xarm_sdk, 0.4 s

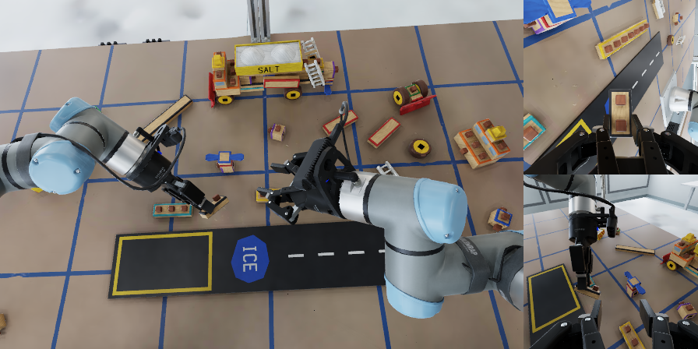R 440 -17 216, 41 71 -57, 87 -50 0, 51. L 427 128 111, -36 -65 -67, -34 -57 75, 31. Camera 197 -27 807, 40 4 -92, -3 -100 -6
right.set_servo_cartesian([440.4, -17.0, 216.4, 180.0, -55.6, 60.0])
right.set_gripper_position(492)
left.set_servo_cartesian([427.4, 128.3, 111.3, 131.8, -1.0, -29.6])
left.set_gripper_position(299)

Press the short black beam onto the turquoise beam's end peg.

right.set_servo_cartesian([440.4, -16.8, 216.4, 180.0, -55.6, 60.0])
right.set_gripper_position(490)
left.set_servo_cartesian([425.8, 176.4, 75.0, 152.0, -21.3, -55.7])
left.set_gripper_position(4)
